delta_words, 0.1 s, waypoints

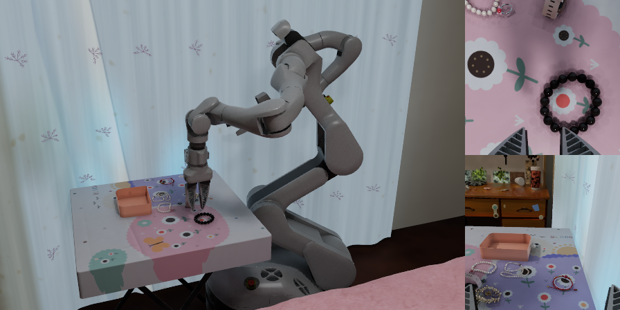R 3 600 1988, -88 34 -32, -35 -2 94, 119. L -131 766 1545, -3 100 7, 91 0 41, 30. Base. Camera 844, 0 34 94, 100 0 0

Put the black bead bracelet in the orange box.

R right 0 tipaway 0 L left 8 down 41 away 15 tipaway 0 close 1
